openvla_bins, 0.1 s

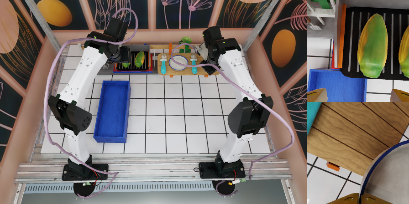R 268 -161 911, 21 7 97, 78 -62 -12, 3. L -150 -196 875, -1 -6 100, 100 -5 0, 48. Camera 945, 0 -48 -88

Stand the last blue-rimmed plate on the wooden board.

123 122 132 130 125 124 0 128 128 128 128 128 128 134
